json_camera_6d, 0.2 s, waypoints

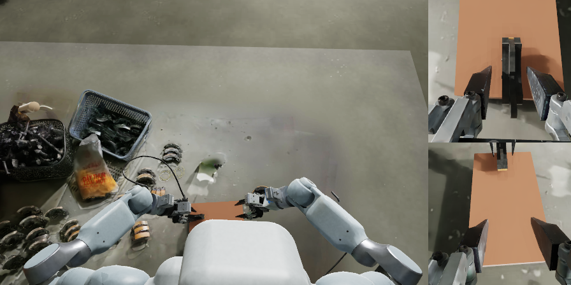R 92 270 1312, -70 34 63, -3 -89 45, 46. L -81 302 1361, 62 34 71, 2 89 -45, 35. Camera 1442, -1 -45 -89
{"right": {"position": [0.092, 0.270, 1.312], "rotation": [-0.714, -0.294, -0.635, -0.029, -0.894, 0.447], "gripper": 0.046}, "left": {"position": [-0.081, 0.302, 1.361], "rotation": [0.785, -0.293, -0.546, 0.022, 0.894, -0.448], "gripper": 0.035}}

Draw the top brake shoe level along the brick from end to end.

{"right": {"position": [0.077, 0.272, 1.313], "rotation": [-0.713, -0.294, -0.636, -0.029, -0.895, 0.446], "gripper": 0.046}, "left": {"position": [-0.108, 0.292, 1.338], "rotation": [0.758, -0.313, -0.572, 0.027, 0.891, -0.453], "gripper": 0.036}}
